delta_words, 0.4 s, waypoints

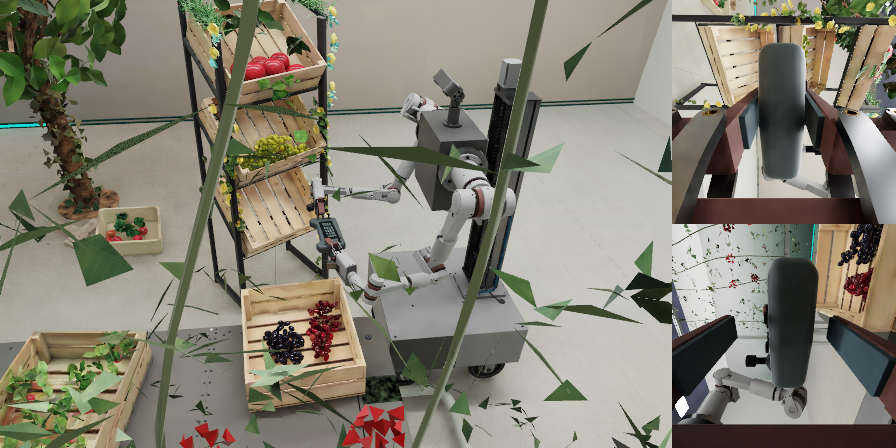R -54 1107 1630, 10 2 -100, -1 100 1, 77. L -28 1111 1484, -42 1 91, 0 -100 1, 33. Camera 1419, 0 56 83, 100 0 0

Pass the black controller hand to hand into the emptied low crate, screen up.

R right 2 near 14 tipaway 0 open 1 L right 0 tipaway 0 close 33
